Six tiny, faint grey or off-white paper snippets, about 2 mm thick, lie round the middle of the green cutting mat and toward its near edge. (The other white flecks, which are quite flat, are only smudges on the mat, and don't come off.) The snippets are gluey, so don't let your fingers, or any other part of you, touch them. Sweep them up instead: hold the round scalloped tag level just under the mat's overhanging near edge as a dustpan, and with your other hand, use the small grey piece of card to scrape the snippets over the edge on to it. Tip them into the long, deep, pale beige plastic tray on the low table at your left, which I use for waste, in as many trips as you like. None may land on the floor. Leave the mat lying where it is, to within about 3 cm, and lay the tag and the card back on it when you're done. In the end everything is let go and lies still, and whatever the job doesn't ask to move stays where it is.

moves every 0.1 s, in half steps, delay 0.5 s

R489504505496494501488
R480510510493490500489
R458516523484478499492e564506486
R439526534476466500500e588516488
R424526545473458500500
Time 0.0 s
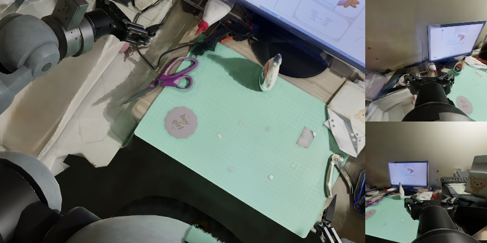C577 R582710261538527588592500460102e520658117 L481710360560557556567502426102e371662254

R419528548471456501500
R416528551470454502500
R416526551471452501500
R415526554474456499500
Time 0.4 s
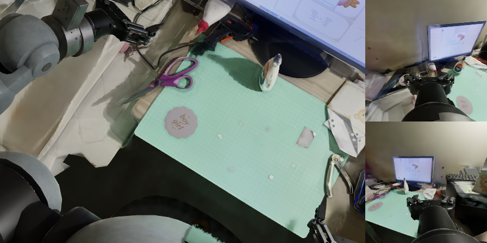C577 R574716264524539589597497475091e529661117 L481710360560557556567502426102e371662254

R414530555477460499500
R406534558486464501500
R408566539481464491500e757464697
R405576539485468489500e652496691
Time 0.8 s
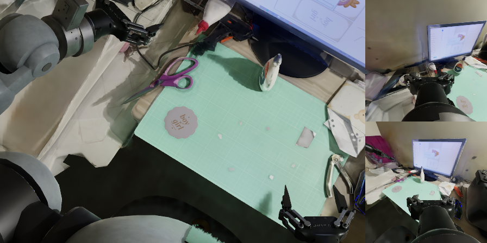C577 R556724273494560580600498509091e555671125 L481710360560557556567502426102e371662254

R397572549493472490500e577526676
R394562554498476494500e525542655
R392552556499478498500
R406546551499482498500
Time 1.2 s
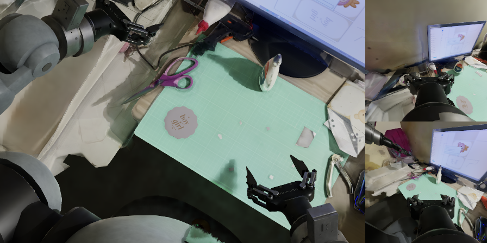C577 R536728285475566571595502531091e589679150 L481710360560557556567502426102e371662254

R417542545499484498500e479530604
R443530531499488498500e491510580
R466518525500494497500
R487510512
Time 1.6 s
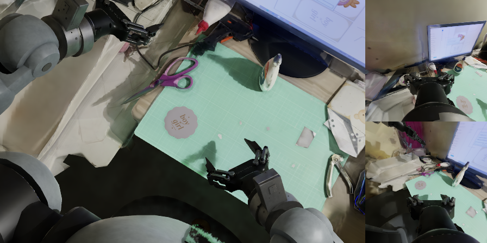C577 R515741295466570563588500547091e602683180 L481710360560557556567502426102e371662254

R495504504e505496514
Re509492509
hold
hold
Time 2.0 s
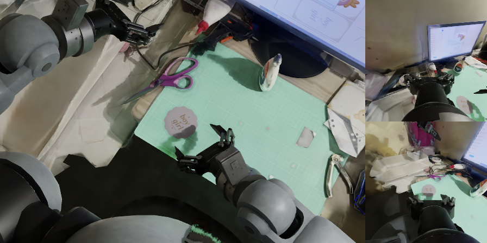C577 R502747302462571560584500554091e599688196 L481710360560557556567502426102e371662254

hold
R494506512
R486510525
R475520540e492498557
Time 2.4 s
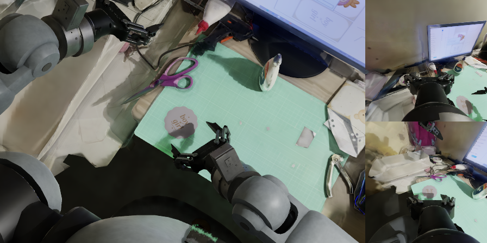C577 R501747302462571560584499555091e598688199 L481710360560557556567502426102e371662254

R471528545e493494572
R483526532
R492522516
R496514505e507490520
R497504502e509488516
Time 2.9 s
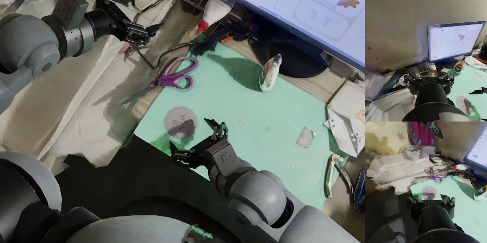C577 R498750306461571560584500554091e597689203 L481710360560557556567502426102e371662254

hold
hold
hold
R497500500
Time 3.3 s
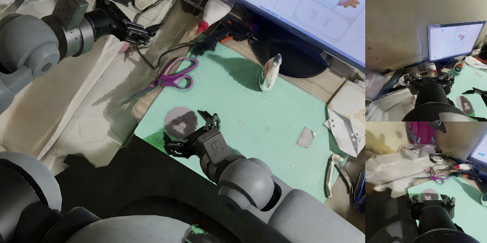C577 R496754311462571560584500554091e596689211 L481710360560557556567502426102e371662254

R498504501
R500506500e514482522
R500508500e517476530
R501508502
R500508500
R499508498
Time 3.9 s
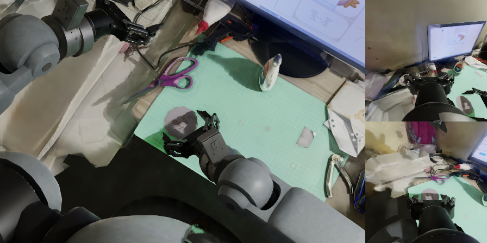C577 R496754311462571560584499554091e597687213 L481710360560557556567502426102e371662254

R500506500e512480523
R499508498e514476529
R503510498
R502512496
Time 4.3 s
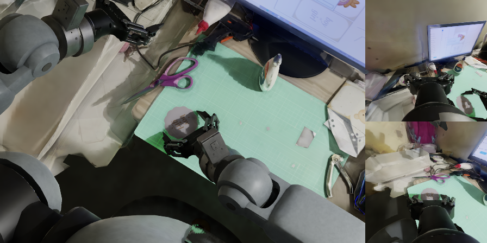C577 R496756311462571560584499554091e598684217 L481710360560557556567502426102e371662254

R500500500500500500500
hold
hold
hold
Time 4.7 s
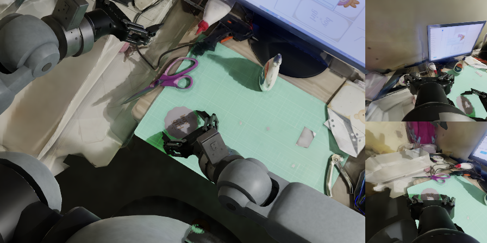C577 R495756312462570560584499554091e599682220 L481710360560557556567502426102e371662254

R502502496
R504502492497500500500
R504502492497500500477
R502502496499500498477e510480520
R502504496500500500483e510482520
R500506493499498498492
R501506494497498500492
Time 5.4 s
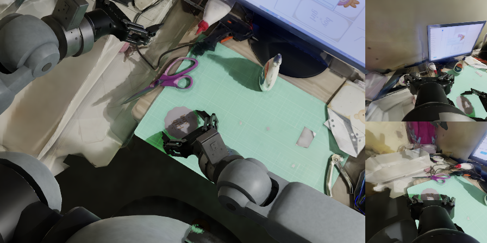C577 R495756311461570560584499555091e600681221 L481710360560557556567502426102e371662254

R501506494497498500492
R504496495
R504486492
R514470482
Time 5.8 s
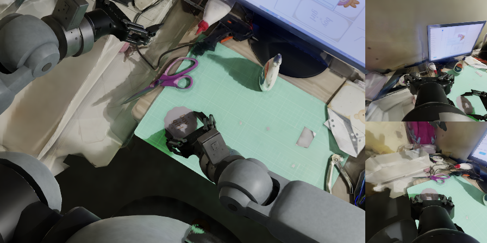C577 R496756311462570560584499554076e601679223 L481710360560557556567502426102e371662254

R522454476
R542460455503504500490e547458466
R555474433503506500490e556454445
R567490412501504502490
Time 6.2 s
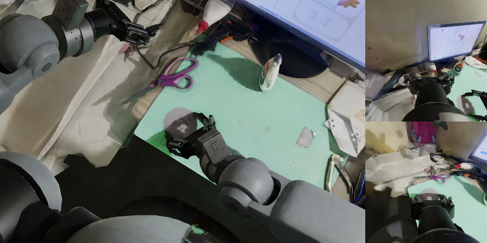C577 R496755310462571559584500555076e603678222 L481710360560557556567502426102e371662254

R572494411500504503490
R575496409498506501490
R573494410500506500490
R567496412501506502490
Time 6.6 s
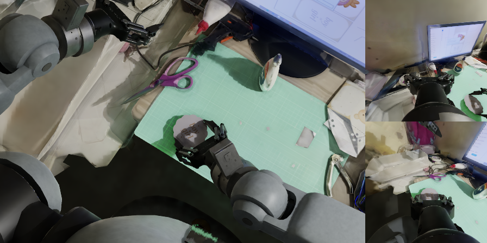C577 R505750300463571560585499553076e610672213 L481710360560557556567502426102e371662254

R564500417e515446391
R546510440498504501490e504466420
R530518463
R511520487
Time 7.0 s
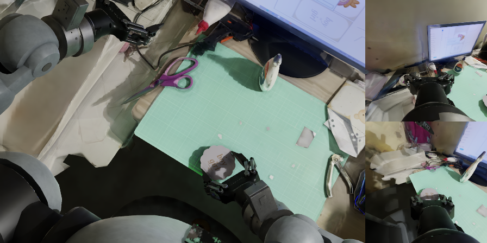C577 R521749282466571561587499550076e619662194 L481710360560557556567502426102e371662254

R505528496
R497518502
R497510502
R497504502
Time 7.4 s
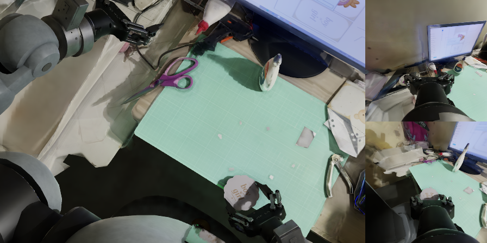C577 R530751269467571562588499548076e622655179 L481710360560557556567502426102e371662254

R497500502
hold
hold
R498500501500500500514 L509502489498498501460
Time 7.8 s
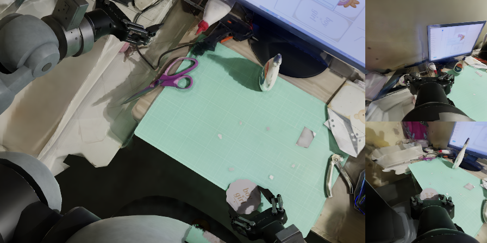C577 R531756269467571562588499547076e621655179 L481710360560557556567502426102e371662254

R498500501500500500514 L518506477495498504460
R498500501500500500510 L543508450491498504460e495486534
L558512434489494508473e499490550
R500488500 L575518409485496513485
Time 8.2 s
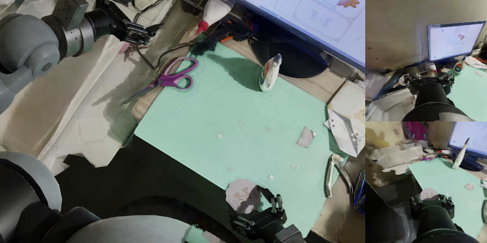C577 R531756269467571562588499547076e621655179 L481710360560557556567502426102e371661255

R502478499 L585516399484496512494
R507462490 L588512397484496512500e542518620
R514448482501502502500 L586514396484496512500e571546619
R524448465504502502500 L584514400484496512500
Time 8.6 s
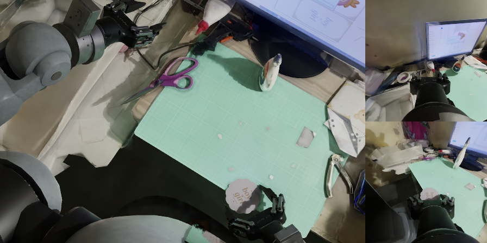C577 R531756269467571562588499548088e621655179 L487713352554564555571501429052e372662261

R533454454507502503500 L587518398481496511500
R530470456504504502460 L590516406483494510500e645570595
R522478469501502502460 L589520411484494512500
R508488487501500502460 L589530428485494513500
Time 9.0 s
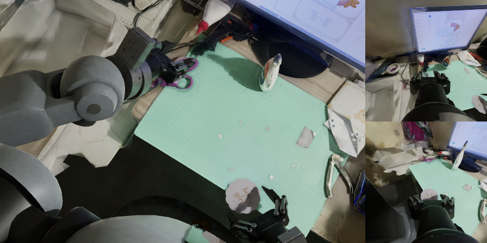C577 R533750266467571562588500547088e622650174 L502718332543575549575500434047e382669280

R504494499502500499465 L582546446486488522500e743288734
R500496503500500500477 L590560465488484528500e755336659
R500498503500500500489 L599566488491484529500e736394584
L610556505494486522500e678464515
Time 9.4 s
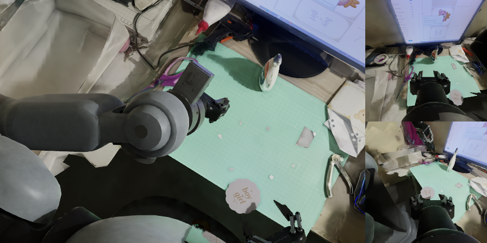C577 R538743259467569565589500546068e622641164 L519721314537584540578496438047e406679298

L608554489487488517500
L599546483487490512500
L590542485488490511500
L560532491491492509500e574482483
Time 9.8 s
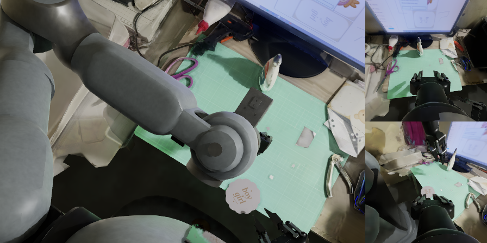C577 R538743257467569565589500546025e621639162 L541730299525592529582496442047e446659329

L540520498494494505500e552464497
L518508512
L505504506
hold
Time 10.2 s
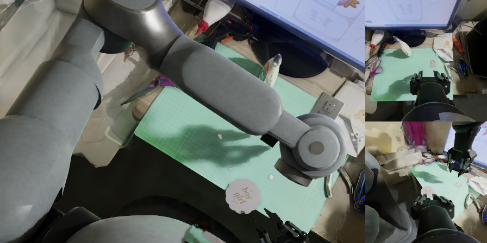C577 R538742258467568565589500546025e621639162 L561739294513597521585500447047e472656328

hold
hold
L501514504
L503528510
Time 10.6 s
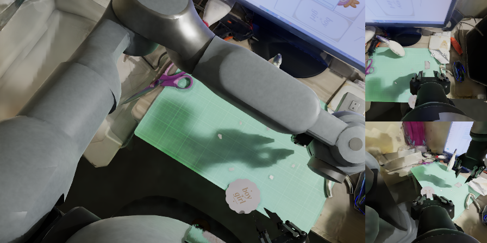C577 R538742258467568565589500546025e621639162 L566742293511598519586500450047e481654326

L504548516e509496499
L506562518e509498496
L503546518
L500530510
L501514502
L500506500
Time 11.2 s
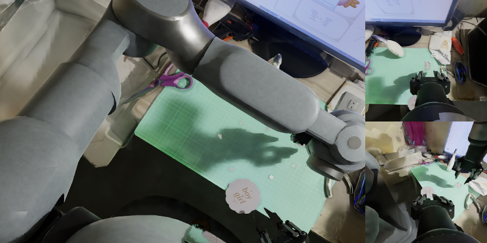C577 R538742258467568565589500546025e621639162 L567747294512598518586499449047e481654326

hold
hold
hold
hold
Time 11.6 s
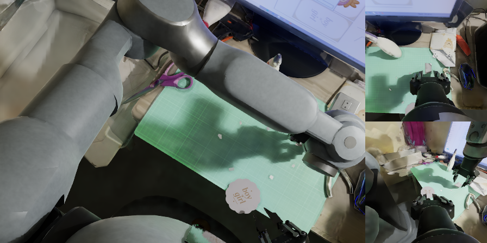C577 R538742258467568565589500546025e621639162 L567754297511598519587500450047e482655325

L500504500
L500506500
L498508501
L500506500
L500506500e507490503
L500508500e508488501
L500506503
L500500500
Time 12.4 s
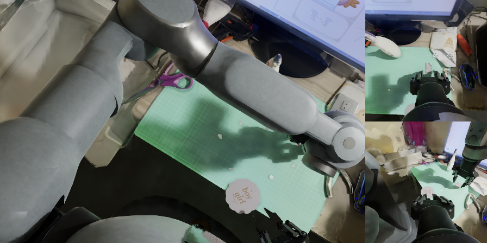C577 R538742258467568565589500546025e621639162 L567755297511598519586500450047e482655325

hold
L498498501
hold
L497502502500500500473
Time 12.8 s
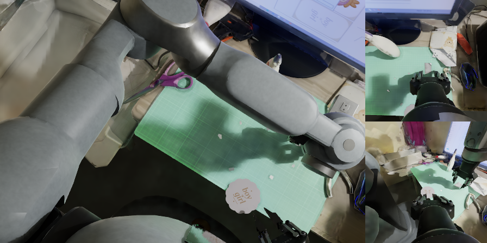C577 R538742258467568565589500546025e621639162 L568756296511598519586500449047e483654325

L496502505500502500473
L497502502500502500482
L497502502501500502493
L497502502501500502493
L497502502500500500493
L497492502
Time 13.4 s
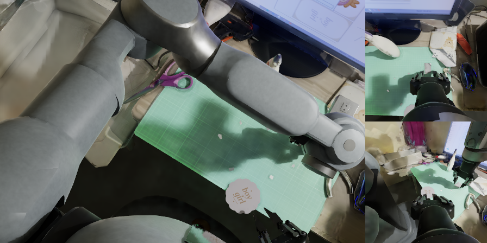C577 R538742258467568565589500546025e621639162 L568756297512598519586500449028e483654325

L497482502
L491466501499504498490
L488454501495508494490
L473460500491516487490
L462470498487524482490
R497496507502494496500 L447480499485528479490
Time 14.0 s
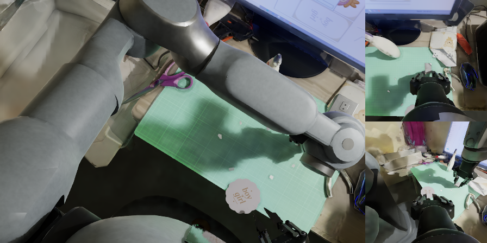C577 R538742258467568565589500546025e621639162 L567755297511598519586500449028e480653326

R494494512504488492500 L446482497485530479490
R484486529510476483500 L442484498483530480490
R479482540513466473500 L446482497483530480490e374486502
R476476549515462472500 L444484504485528479490e379486493
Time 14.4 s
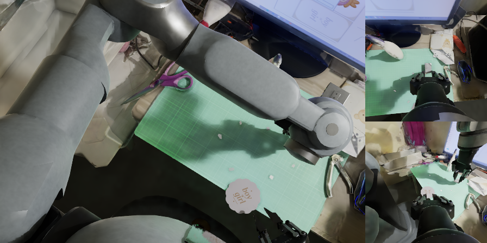C577 R538742258467568565589500546025e621639162 L562748298521597511579490440028e468649331

R476476552515460472500 L447484499484528477490
R477476554515460469500 L442484502483528480490
R476474552515460469500 L442486502484526482490
R473474551515460472500 L444490508486526481490
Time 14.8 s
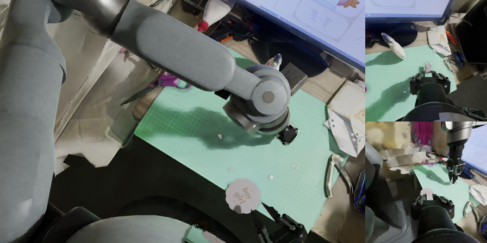C577 R536741263465569563579485560025e623641167 L551745299537593493561471426028e443644335

R475476550515460469500e507506574 L444490508483526480490e453464489
R479480550515460469500e505500578 L442492512484526482490e469462495
R477478551513460471500 L444490518486526481490
R480480551515460469500 L446490517486526481490
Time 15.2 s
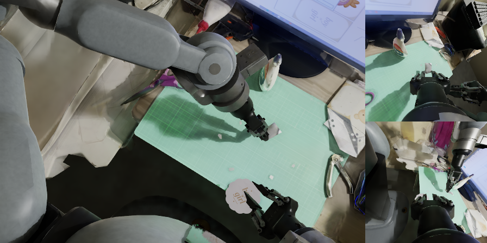C577 R531736273463571560552463577025e625644180 L540741298548583473537453420028e423640333

R477478551515458469500 L445492520486526481490
R479482547512462469500 L450490519486524481490
R481480548513464471500 L451492521487522482490
R487488534509472479500e489478557 L463496514491516487490e516498508
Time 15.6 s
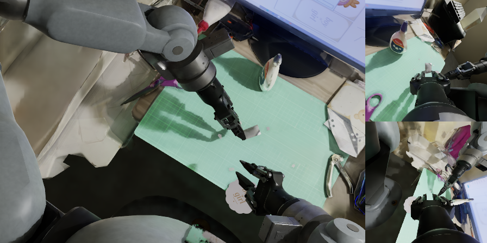C577 R526731283461574555518447583025e626643197 L528738297552570451510438422028e414635330

R495492524507482485500e493490532 L477502512494510492490e515498507
R498498511503492493500 L490500507499506496490
R498500504 L500500507
hold
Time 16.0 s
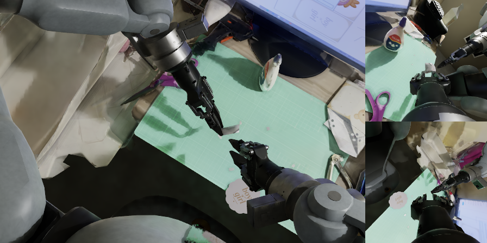C577 R521727293462577552481439577025e625638214 L516735299550556434485430430028e412635330

hold
hold
hold
hold
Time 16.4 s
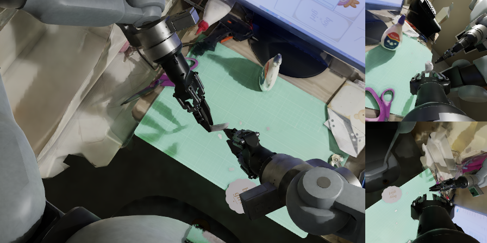C577 R520726296463577551471438573025e624635221 L513735300548553430480429432028e414635331

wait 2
R498508504
R494514509
R486526515
R482534520
R486530518e488534514
R492522513e491530504
R495512506500502503475
R497504502501500502475
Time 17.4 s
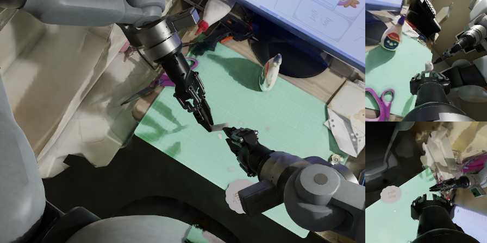C577 R519729297463578551471438573025e622637223 L513735300548553430479429432028e414635331

R499500498500500500486
R500502497
R500502497
hold
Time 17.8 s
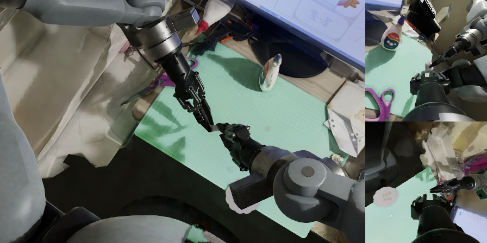C577 R517733300463577551471438573014e621642226 L513735300548553430479429432028e414635331

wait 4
L501500502500500500519
L500500500500500500519
L500500500500500500514
R500498503
R500498503
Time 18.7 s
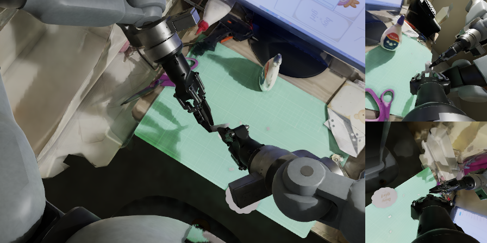C577 R516733301463577552471437573001e620642226 L513735300548553430479429432028e414635331

hold
hold
hold
hold
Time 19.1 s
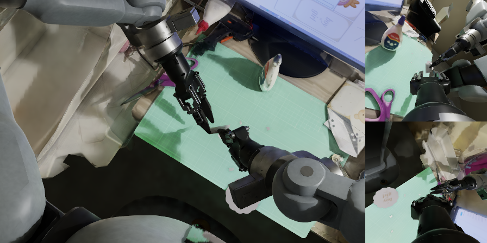C577 R517734300463578551471438573001e620642226 L513735300548553430479430432045e414634331

R508496501 L495496506
R514494502 L491490514
R530490503500502500500 L481484514494492499500
R541488502498504501500 L474482509490486497500
R549494499493514507500 L469490473479472495477
R548500495491524511500e514514438 L469496443471462494477
R546508489488530514500e512524435 L462504424466458495484
R543514481483532517500 L470500421466456490495
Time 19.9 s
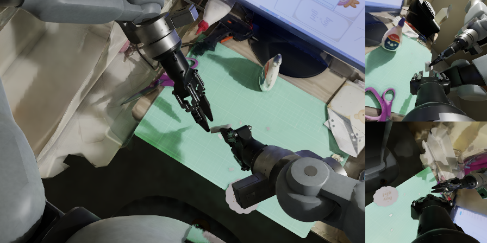C577 R519733300462577551471438573001e622642223 L512733302550552430480429433045e411634329

R546512484483534517500 L485510415464454491500
R548512488484536516500 L500522414464454494500
R548514488484534516500 L518528413464456491500e500566480
R547514486484534516500 L528538413464456491500e516590481
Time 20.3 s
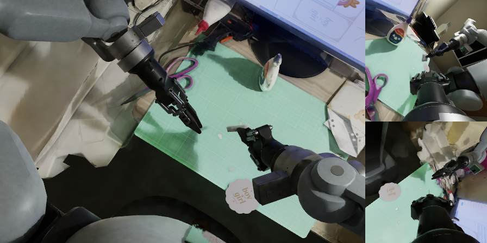C577 R529733299464578551487442580001e625642213 L506731295570537439492418443024e400635323

R549514487484534516500 L535540415464456491500
R546514484486534518500 L533540419465456493500
R549514487484536516500 L526548437471464494500
R548516485483534517500 L521554453476472495500
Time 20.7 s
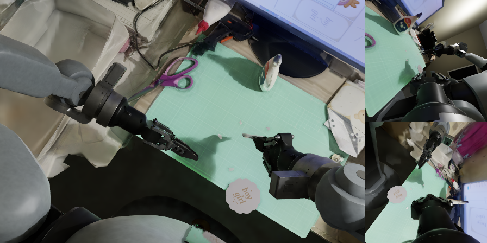C577 R537735295466580550515452587001e626644201 L507734280590517460502407464023e395644316

R548514488484534516500 L514562482486478498500
R549516487484534516500 L507564490490484500500e512566445
R548514485484534516500 L503552498494490499500e504544455
R551514485484534516500 L502536499497492500500
